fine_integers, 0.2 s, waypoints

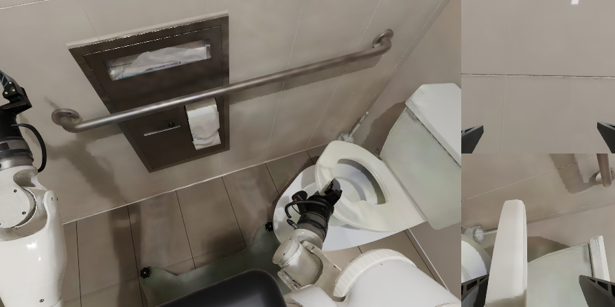R 268 -418 -89, 60 -72 -36, 1 -44 90, 59. L 646 334 277, 93 11 35, 9 -99 6, 84. Camera 85 -29 691, 45 -16 -88, -33 -94 0
26769,-41840,-8888,19462,4108,6421,5893,64554,33435,27679,-17615,-1573,-25446,8420

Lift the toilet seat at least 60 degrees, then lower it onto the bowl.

26580,-46005,-3754,18900,4119,6409,5607,64554,33434,27679,-17615,-1573,-25446,8420
